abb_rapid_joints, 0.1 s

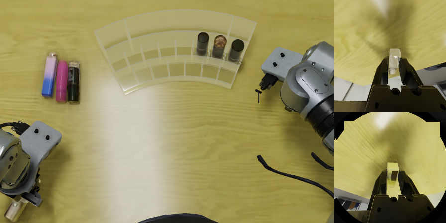R joints -69 -48 58 25 -2 72 78, 279 -249 28, -14 -8 -99, 67 -74 -3, 21. L joints -80 75 -78 -4 -90 82 1, 199 234 32, -14 5 -99, -60 -80 4, 19. Camera 107 14 954, 20 -3 -98, -12 -99 0
T_ROB_R: MoveAbsJ [-69.5,-48.4,58.4,24.8,-2.1,72.2,77.6], vmax, fine, tool0;
T_ROB_R: g_MoveTo 21.1;
T_ROB_L: MoveAbsJ [-80.4,74.7,-77.5,-3.7,-90.4,82.3,1.3], vmax, fine, tool0;
T_ROB_L: g_MoveTo 18.8;

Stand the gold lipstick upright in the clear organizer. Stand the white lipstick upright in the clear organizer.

T_ROB_R: MoveAbsJ [-66.4,-57.8,50.3,11.5,9.3,70.2,71.0], vmax, fine, tool0;
T_ROB_R: g_MoveTo 0.0;
T_ROB_L: MoveAbsJ [-81.9,83.1,-74.9,-13.5,-81.0,74.1,-13.3], vmax, fine, tool0;
T_ROB_L: g_MoveTo 0.0;
